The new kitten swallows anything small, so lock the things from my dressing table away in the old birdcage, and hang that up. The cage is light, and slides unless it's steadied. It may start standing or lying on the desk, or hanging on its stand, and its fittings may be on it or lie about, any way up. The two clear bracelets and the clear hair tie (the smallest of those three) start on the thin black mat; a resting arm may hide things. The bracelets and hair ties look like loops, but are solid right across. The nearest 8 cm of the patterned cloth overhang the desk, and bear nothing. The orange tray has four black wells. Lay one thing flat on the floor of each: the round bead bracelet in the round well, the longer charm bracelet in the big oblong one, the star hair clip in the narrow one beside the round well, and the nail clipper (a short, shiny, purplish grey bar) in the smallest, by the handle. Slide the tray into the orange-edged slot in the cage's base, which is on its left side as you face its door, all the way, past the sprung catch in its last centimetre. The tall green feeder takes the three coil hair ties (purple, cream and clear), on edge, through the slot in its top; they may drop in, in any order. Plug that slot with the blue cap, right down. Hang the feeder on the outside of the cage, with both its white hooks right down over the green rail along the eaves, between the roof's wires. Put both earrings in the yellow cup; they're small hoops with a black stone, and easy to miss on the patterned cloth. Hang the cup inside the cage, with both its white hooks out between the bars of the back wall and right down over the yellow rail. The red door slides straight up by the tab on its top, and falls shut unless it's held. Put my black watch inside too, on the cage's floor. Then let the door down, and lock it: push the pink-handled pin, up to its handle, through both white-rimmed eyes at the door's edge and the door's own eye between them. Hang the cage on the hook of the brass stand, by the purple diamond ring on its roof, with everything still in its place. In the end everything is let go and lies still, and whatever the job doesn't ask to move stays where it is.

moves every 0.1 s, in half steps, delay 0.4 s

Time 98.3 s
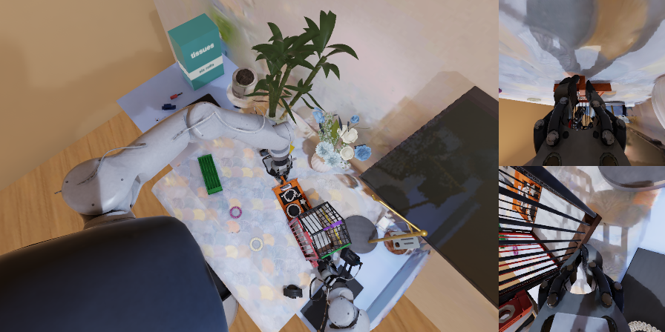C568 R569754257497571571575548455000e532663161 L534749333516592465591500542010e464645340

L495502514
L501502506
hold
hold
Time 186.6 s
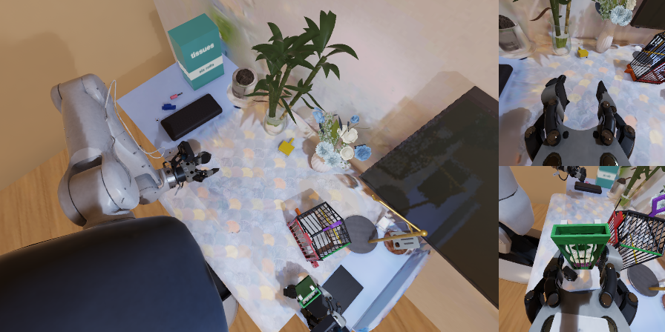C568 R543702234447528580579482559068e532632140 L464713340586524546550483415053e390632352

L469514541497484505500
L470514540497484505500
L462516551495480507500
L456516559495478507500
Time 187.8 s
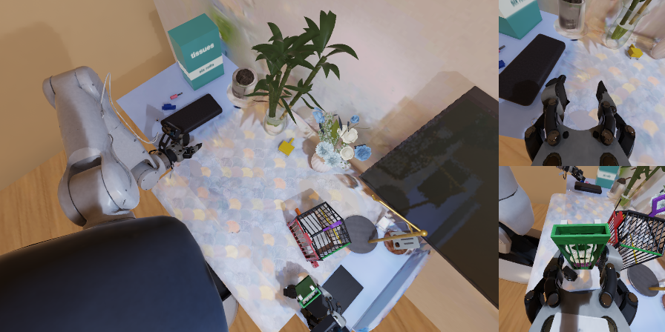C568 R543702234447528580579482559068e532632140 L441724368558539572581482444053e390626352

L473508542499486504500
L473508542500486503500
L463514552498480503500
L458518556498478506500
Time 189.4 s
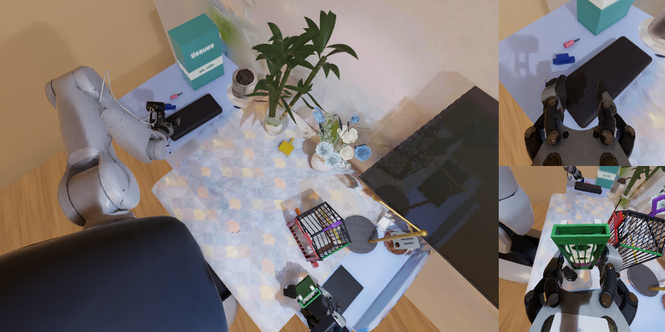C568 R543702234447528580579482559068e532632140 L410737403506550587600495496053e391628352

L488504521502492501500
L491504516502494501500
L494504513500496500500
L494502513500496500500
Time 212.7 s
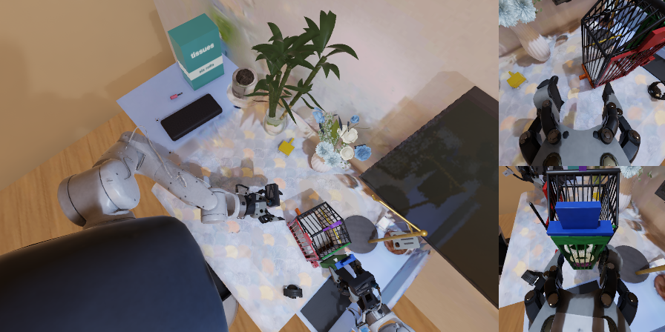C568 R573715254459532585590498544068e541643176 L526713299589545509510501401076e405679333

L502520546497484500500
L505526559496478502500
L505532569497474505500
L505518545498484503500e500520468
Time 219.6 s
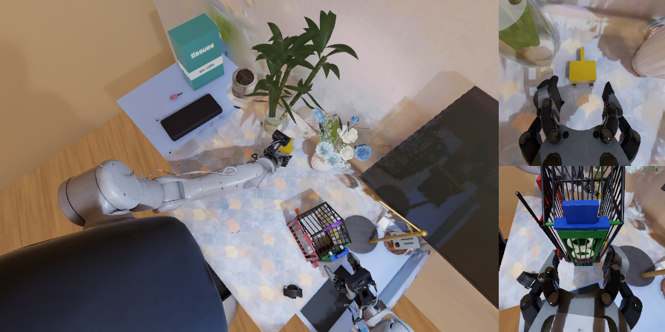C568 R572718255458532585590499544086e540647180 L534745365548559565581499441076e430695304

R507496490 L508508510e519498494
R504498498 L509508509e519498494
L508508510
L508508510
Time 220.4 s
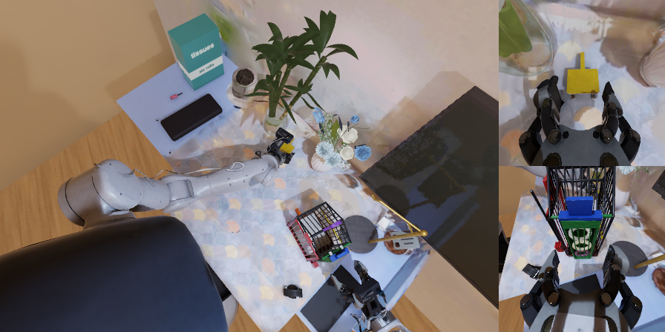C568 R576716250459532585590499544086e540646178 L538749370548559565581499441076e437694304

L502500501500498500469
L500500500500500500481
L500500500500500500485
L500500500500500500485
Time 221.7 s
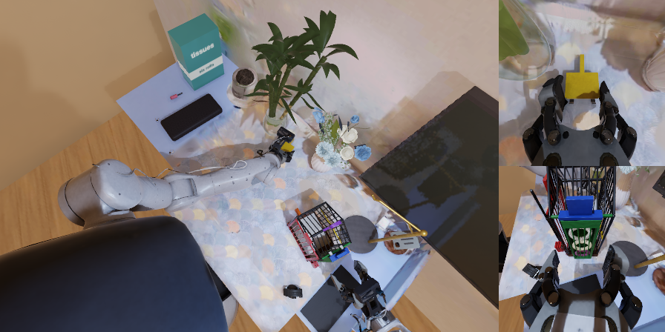C568 R576716250459532585590499544086e540645176 L539751372547560565581499442061e439693305

R457480485522510501492 L452494461487508498490
R447480482525510503500e484506428 L441496456485508497490
R469486488518506503500e486514446 L460498477491504499490
R470486491518508503500 L463494472488506499490
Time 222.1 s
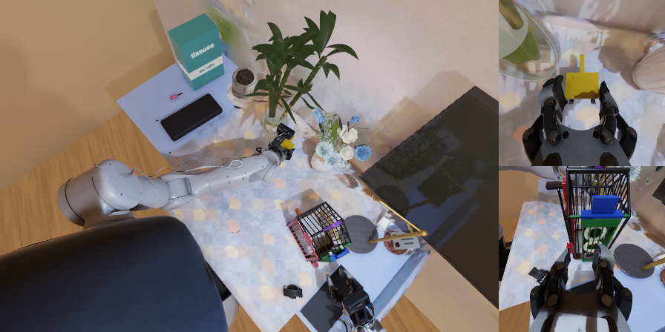C568 R567715246463521590592494539036e540642166 L536742369548561563581497441061e433694305

R457482495522510501500 L454492461482508497490
R445482491524510504500 L442492457482508497490
R466486493517506504500 L460496474490506498490
R464486499518506503500e482522466 L465488470487506498490
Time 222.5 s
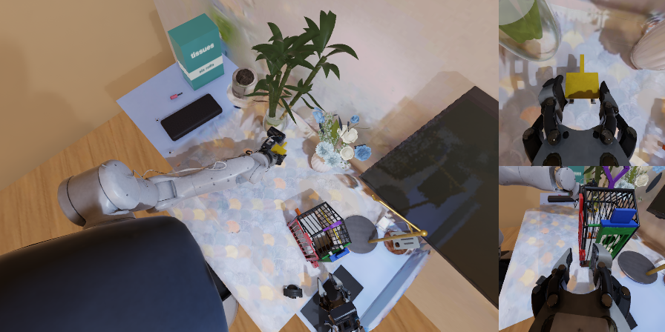C568 R559713244466509594593490535035e538642157 L528742362551566555578491438061e423696304

R452480506523510502500e477528460 L459480457481510499490
R443482501524510504500 L454476453480512498490
R439480506525510503500 L459472457478512499490
R436478514529510503500 L467466457476512500490
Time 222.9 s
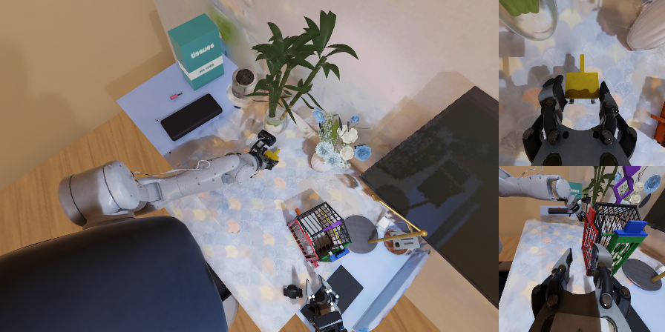C568 R550710243471496595595486529035e536645151 L519741354555571544575482436061e412696302

R442480513525508506500 L475464466481510499490e479496495
R442484520524508504500e479546492 L485460470481510499490e494498501
R439480528527510504500e475554497 L495454465477512501490
R444484524524510504500 L500452473480512501490
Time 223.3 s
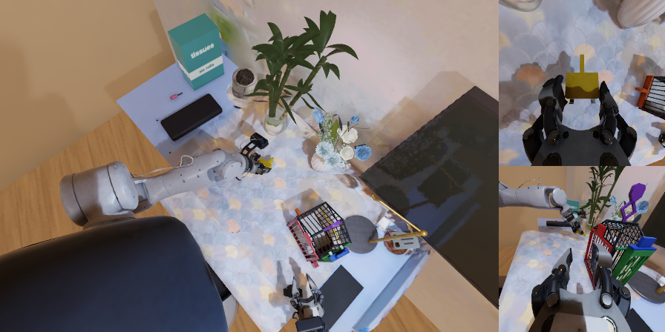C568 R537705244478475594597482518035e532652147 L510736343558578524568469433061e403694302

R442486530524506504500 L509448477483512500490
R442484537527508504500 L516444477481512503490
R441486539525508506500e470566523 L522440479481512503490e528484568
R445488540522506503500e462566520 L528438481482512505490e535474583
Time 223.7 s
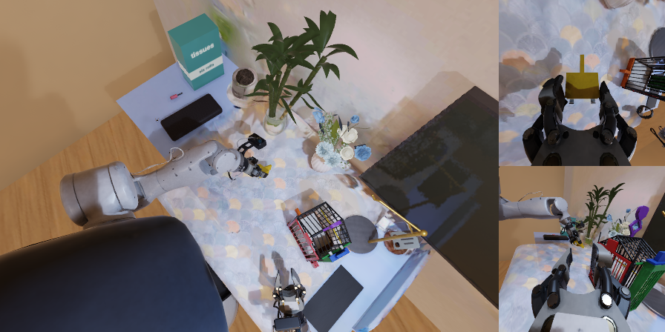C568 R526702248483461591598481510035e529660147 L508729336559581508563461433061e402694304

R454492538522508503500 L529440479484514509490
R455492539519508504500 L534440480484512509490
R474496526510504502500 L531440473484512513490e546440601
R493496510e479520495 L529440466482512519490e545412620
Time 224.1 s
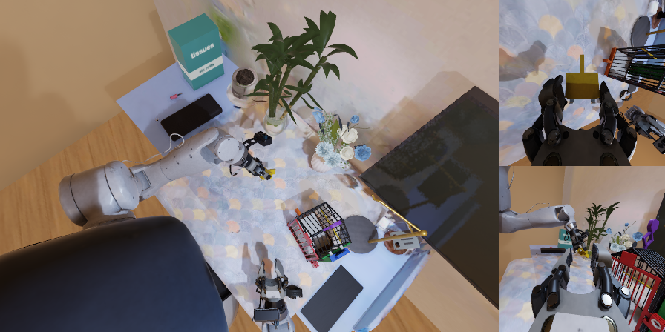C568 R515699255488445583598482502035e525670152 L511718330556582490559452435061e408691313

R506498502e480514483 L518458481491510516490
R508500499 L502474477489504516490
R506500499 L487478456478500524490
R504500498 L484478460476498524490e518444544
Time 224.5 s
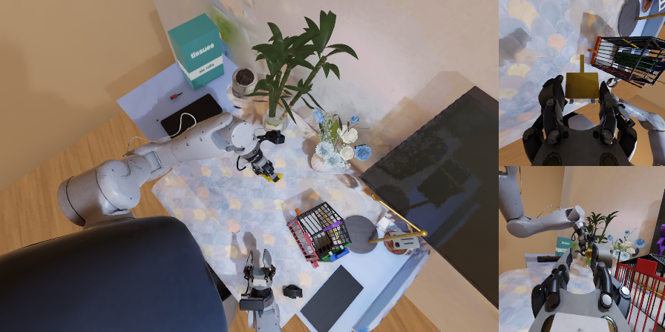C568 R507698261492437577599483497035e520679158 L516706323546584472558448438061e417683330

Re485510487 L486478464474496523490
Re481512485 L485482465471500521490
R503502500 L493488478484498513490
R500502500 L492488480485492514490e492372568
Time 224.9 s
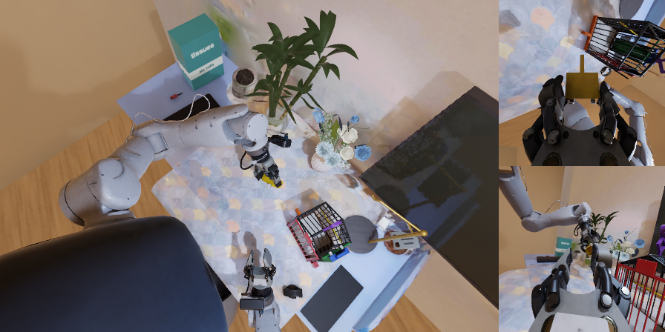C568 R508698261492437577599483496035e517680156 L515699315531585457566448445061e423671343

L486480464476490520490e496354573
L474480464470486533490e499362560
Re482510487 L470480467465482536490e504390539
Re482512487 L474478467465484536490e507422525
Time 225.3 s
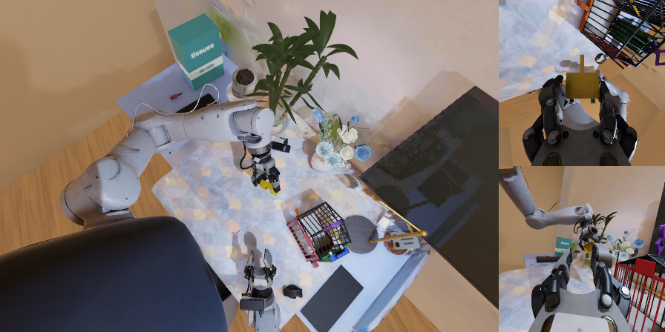C568 R508698261493437577599483496035e516681154 L514696308523580444570447453061e425662348

R504500498 L478480465467488530490e511450512
L484482464471492524490
L485482462472494522490
L484480460472496522490
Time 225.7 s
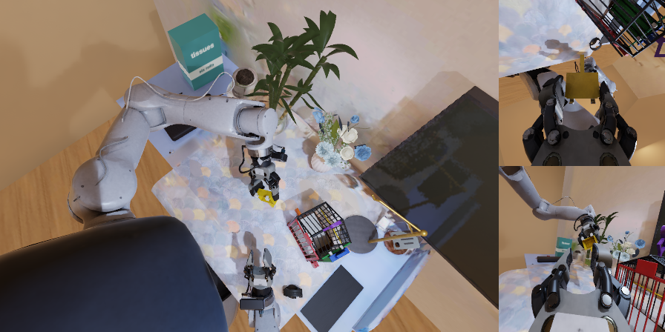C568 R508698261492437577599483496035e515682154 L510692300514571431581452467061e426647355

Re482510490 L484482460471496521490
Re482510490 L486482461471494521490
L490492476484496513490
L491494479488498511490
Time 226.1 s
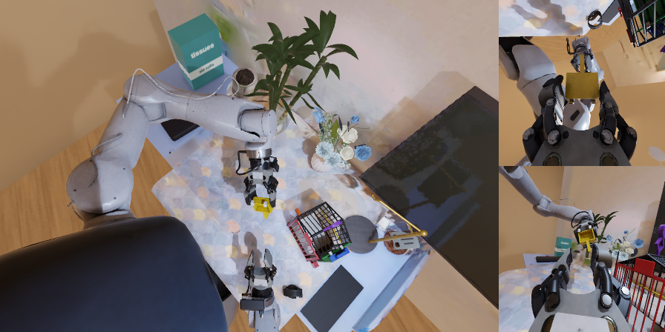C568 R508698261492437577599483496035e513683153 L506687291506552415592464484061e428641356

L491486474484498513490e510484502
L490490476484498513490e510482502
L493494483490498508490
Re483510493 L494494484491500506490
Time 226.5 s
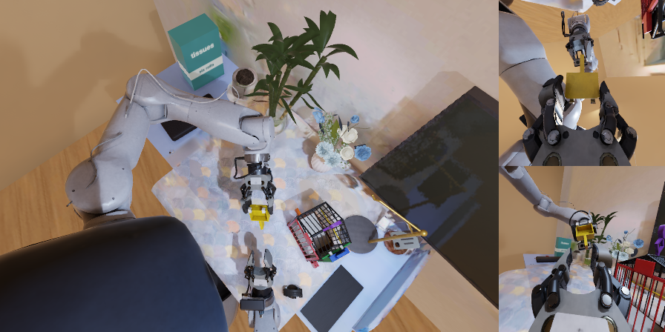C568 R508698261493437577599483496035e512684152 L504684285504539408596472493061e429640357

Re481510492 L495492487491500506490
L495494487491498506490e509484501
L495496487491498506490e510478502
L494496488494500505490
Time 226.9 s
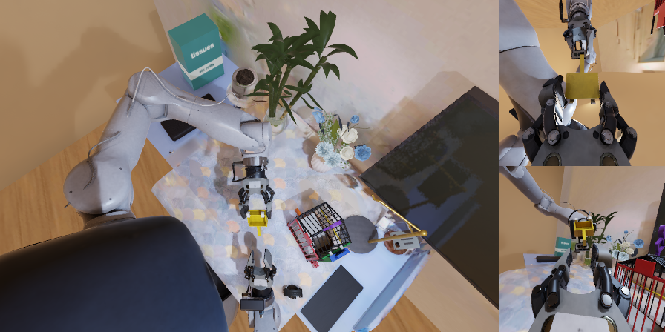C568 R508698261492437577598483497035e511684151 L503682282503530405598479496061e430638357

L496494488495500504490
L499496492
L500498497
Le507492500
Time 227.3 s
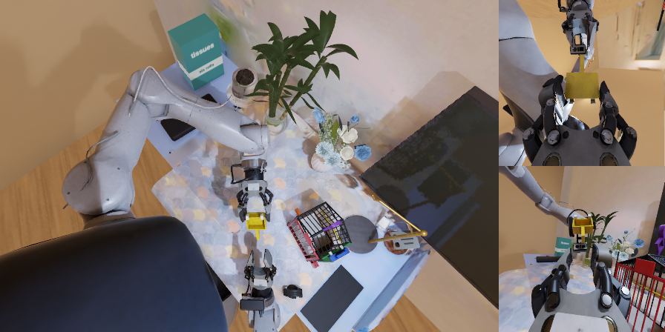C568 R508698261493437577599483496035e510685151 L502681280503524403599484499061e431636357

hold
hold
hold
hold
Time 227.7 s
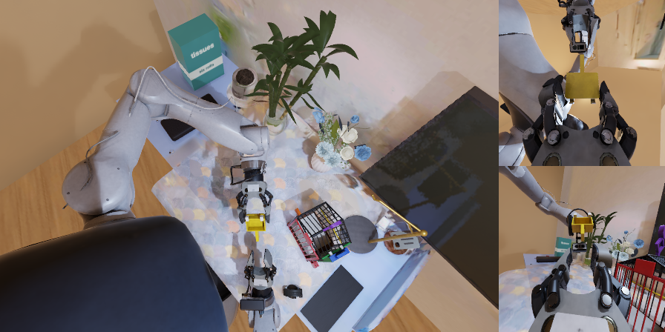C568 R508698261492437577599483496035e509685151 L501680279503523403599484499061e431636357

hold
hold
hold
hold
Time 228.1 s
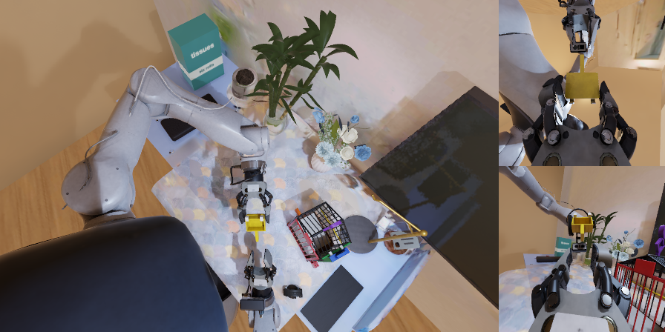C568 R508698261492437577599483496035e509685151 L502680279503523403599484499061e431635357

R499488516
R497476532
R497466539
R496464541
R496464541503498502500
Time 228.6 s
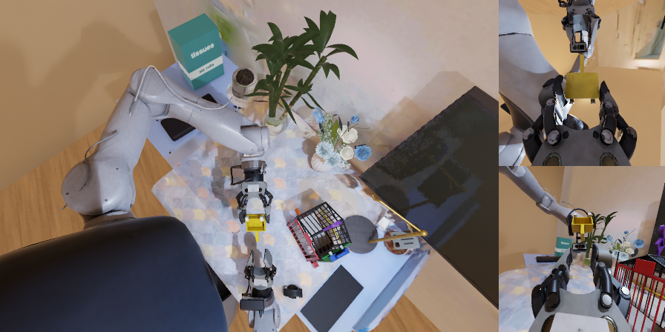C568 R508698261493438578599483496035e510685151 L502680279503523403599484499061e432635357

R497462539e496510517
R497476525503498500466e494508508
R498488506503500500466
R499498502500500500479
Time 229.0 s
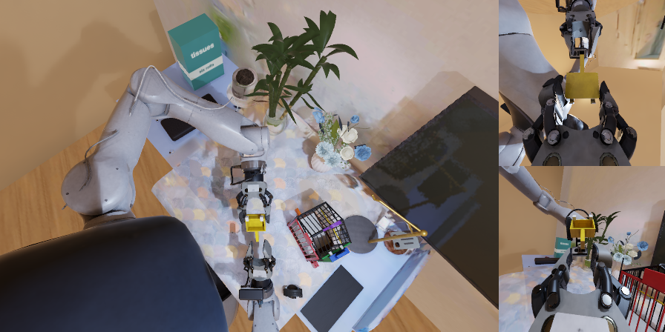C568 R507693268492438578599483496035e510685153 L502680279503523403599484499061e432635357

R499498502500500500493
R499498502500500500493
R499498502500500500493
hold
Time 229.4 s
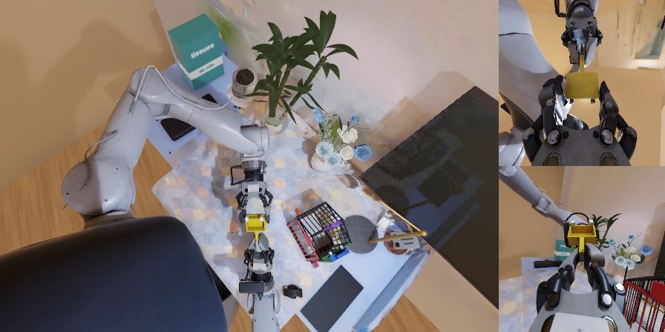C568 R507689272492437577599483497008e510686155 L502680279503523403599484499061e432635357

hold
hold
hold
L498500499500500500524
L498500499500500500524
L500502500500500500518
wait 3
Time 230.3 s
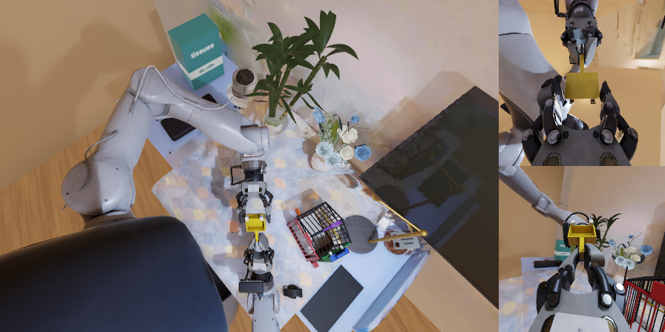C568 R507689272492437577599483497008e510686155 L502680279503523403599484499073e432635357

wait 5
R484514523493500503493 L498494528
R471526545486500502493 L497488557
R471522541488498504493 L501490554
R471522541488498504493 L489502546506500499460
R463532550483498503493 L476508552508504499460e487470505
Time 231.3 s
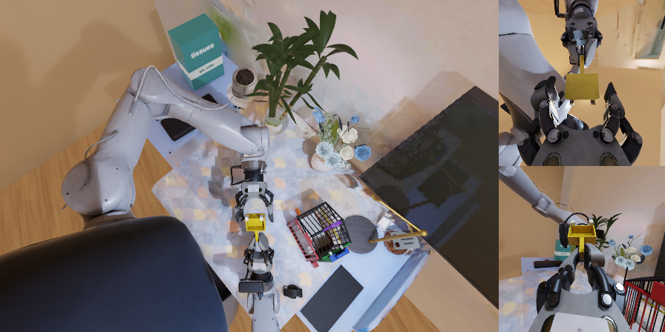C568 R506689273492438578599483497008e510686155 L501680279502523403599484499083e431635357

R453534557481498503493 L474508558510502497464e485466504
R460526536488496504493 L489500536508500496475
R460528533488494504492 L481504531508502496475
R453536546482494505492 L468516539512506494475
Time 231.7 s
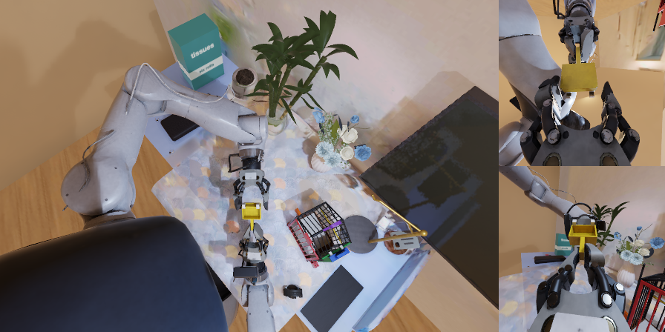C568 R502694284494446584599485497008e509689160 L497681291500526403599485496061e428633358

R450540553479496505492e473520528 L459522545515506493490
R466528535488498504491e476516517 L476512527510502497490
R470524535488498504491 L473514525510504497490
R464532548482498505491 L461522534513506495490e480478501
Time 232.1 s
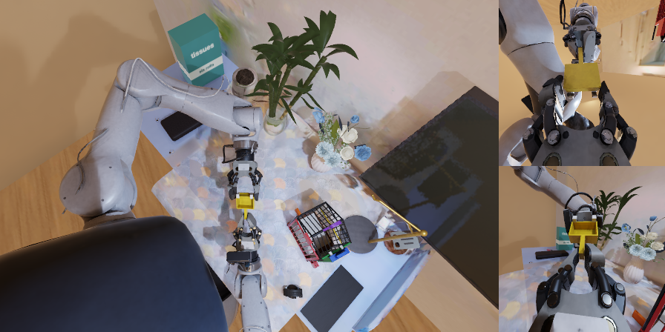C568 R497698291494453588599486499010e507691164 L492684298498532405598484493061e425629358

R461534556482498505490 L452528540515506496490e474478499
R475520536489500505490 L466516525510506500490
R479518537488500504490 L466518525510506500490
R473526549483500503490 L455528532514508498490
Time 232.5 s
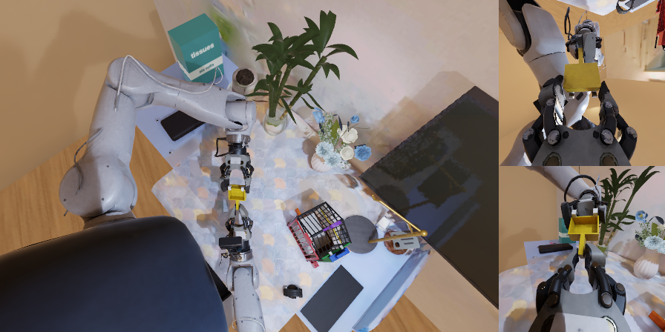C568 R489705301494464593599488502011e504694170 L484690306496542410598482488061e420627358

R471528558483502503490 L446534538516508499490
R485514538490502503490 L462522522510506500490
R487514540489502505490 L459524520509506501490
R483520552485502504490e472508537 L448532529513508499490
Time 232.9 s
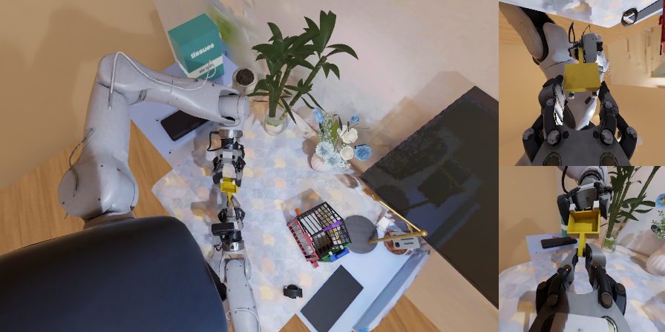C568 R482710310493475596599491505013e501695176 L477694314494551414597481482061e415625358

R479522558485504504490e467508548 L440536536514508500490
R496508541492506504490 L458524522509506501490
R497508542492506504490 L455528522510506502490
R492514553488504504490 L443536529513508502490
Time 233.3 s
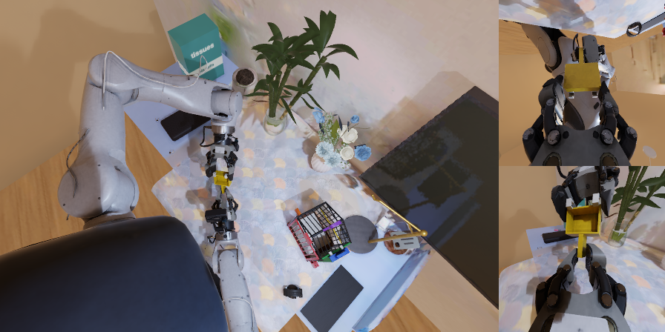C568 R475716319492486599600493507014e498696184 L470699321492559420595481476061e410625358

R486518561485504504490 L433540536515506503490
R502504543492506501490 L449530520509504504490
R509500540494508501490 L449532520508506506490
R507504546493508503490 L438540530512508504490
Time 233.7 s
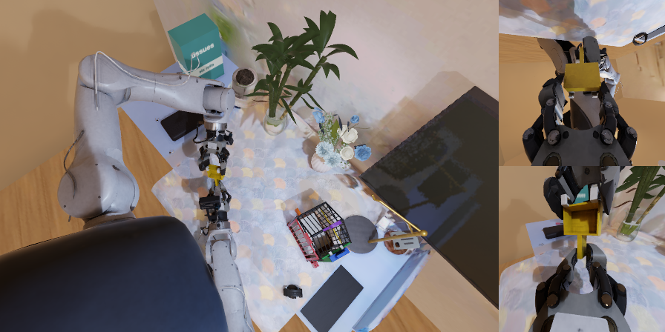C568 R470721326492493599600495508015e493697190 L464703327491566425594481471061e405625357

R503506551490508503490 L428546537517506504490
R512494535496508502490 L441536525510504507490
R521482519503506502490 L443536526510504507490
R520476514506504502490 L440540534515506503476
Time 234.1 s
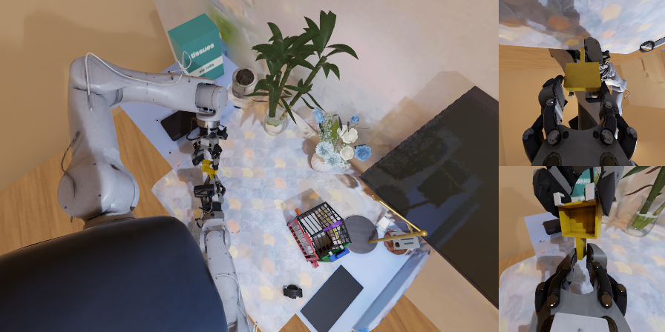C568 R464726333491503600600497509017e489696198 L457708334490573432592481466061e400625356

R519478511504506501490 L433546543518506503484
R514484508 L457526526509502501500
L469520527510502500500
R500500500 L500500500500500500500
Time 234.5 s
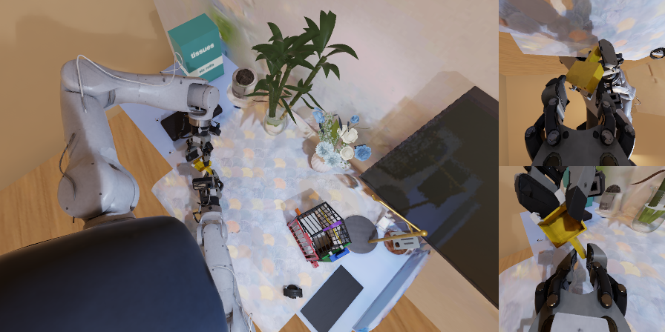C568 R463728338493508599600499508018e487695203 L446715342487580441590485460039e394626354

L500500500500500500500
L498504506
L498502506
hold
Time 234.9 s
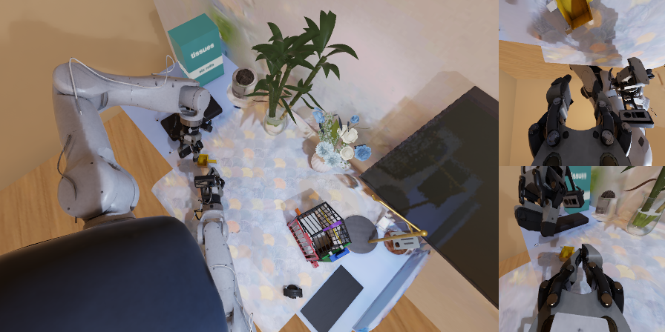C568 R465726339495506600600499506000e487695204 L439719346485583446590488457036e391627352

hold
R514496473500502500534 L488508511508500496500
R525492447501502498534 L473516520517502493500
R529500445500502497525 L476514517515502493500
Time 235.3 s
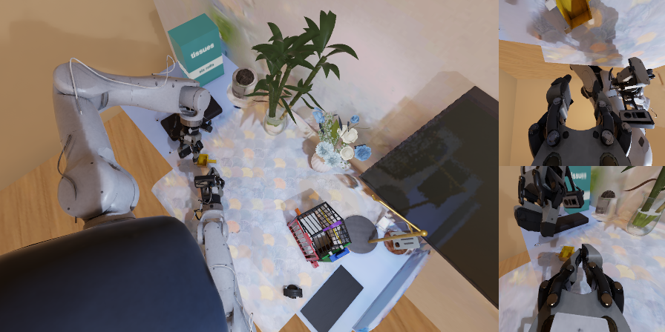C568 R465726339495506600600499505000e487695203 L439720346484583446589489456036e390627352

R530502443497504498507 L479514517515502493500
R531494439 L471518524517502493500
R534494431500504497500 L465520522519502491500
R526500452 L478512514512502494500
R522502452 L479512512512502494500e479488485
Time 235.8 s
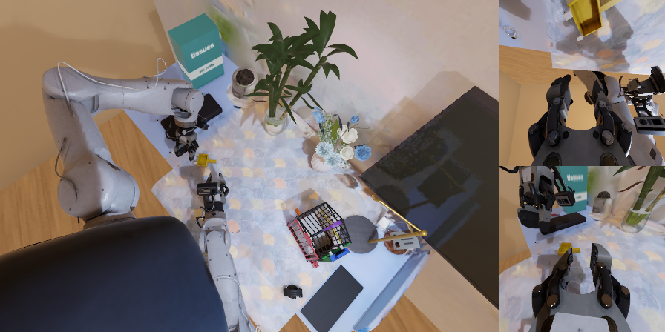C568 R469724331497506600600498504033e491696195 L434723350487588455588490454036e384627349

R525496440498502499500 L474518523517504493500e475486480
R533498428497506498500e510498424 L461520524519502494500
R523500453e500500448 L476512513513500495500
R522500452 L476512513513502495500
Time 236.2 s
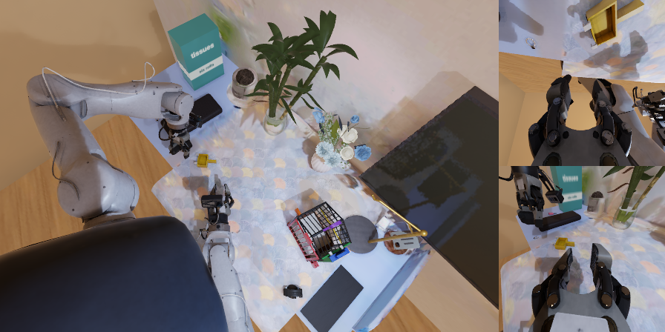C568 R474722320499506600600498501034e496697183 L429726354491593466587491451036e377628344

R527494441501504498500 L471518521517504493500
R535496429500506497500 L462522522519502494500
R523500453 L475514512511500495500
R523498453498504499500 L476514510511502495500
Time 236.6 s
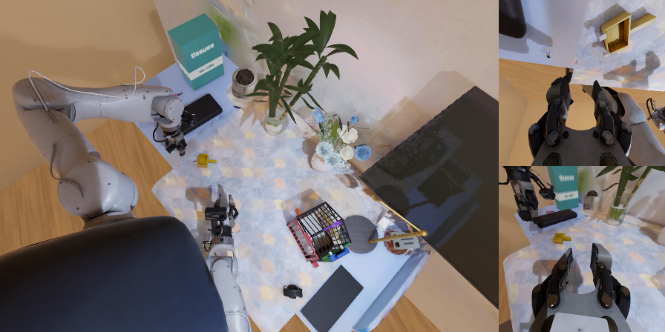C568 R479720308501507600600497499034e499696171 L423730358495598479585493448036e371626339

R527492441500506497500 L471520521517502493500
R532494430500506497500 L462522520519502494500
R522500452 L473514510512502496500
R523500453498504499500e494482452 L480512508508502496500
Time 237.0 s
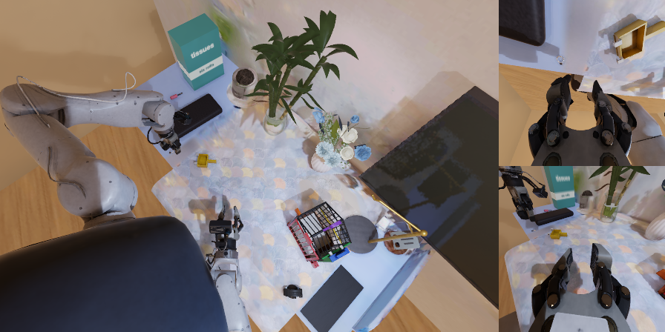C568 R484719298505507600600496496034e501693160 L417734363499600491584495445036e366625334

R527492441498506499500e494476439 L478514514512502494500e491490489
R532492430498506499500 L469516517515500496500e489488485
R522498452 L475510507508500499500
R522498452497504498500 L491504499
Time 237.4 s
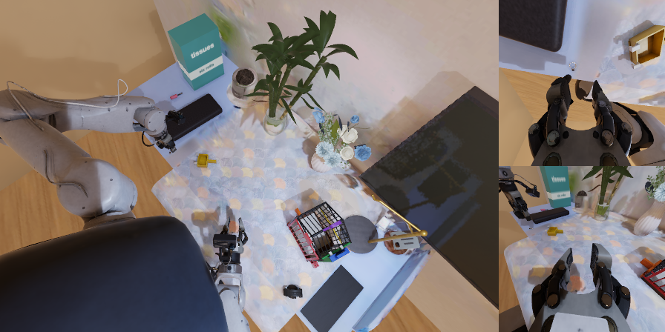C568 R489718288507507599600495493034e502690151 L412737366503600500582498443036e363625330

R523492443498506499500
R526492438498508499500
R522496452498506499500
R518496461
